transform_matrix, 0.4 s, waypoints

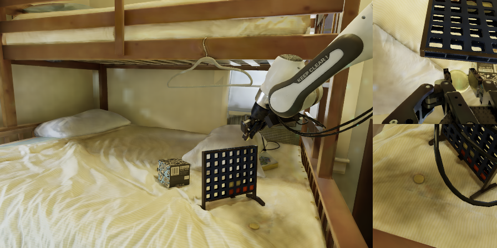R 661 -209 357, 49 -22 -84, 26 96 -10, 30. Camera 189 596 572, 71 -68 -19, -69 -72 4
matrix: -0.831 0.263 0.490 0.661 0.174 0.960 -0.220 -0.209 -0.528 -0.098 -0.844 0.357; gripper: 0.030

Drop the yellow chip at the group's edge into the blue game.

matrix: -0.798 0.345 0.494 0.667 0.281 0.938 -0.201 -0.210 -0.533 -0.022 -0.846 0.340; gripper: 0.000
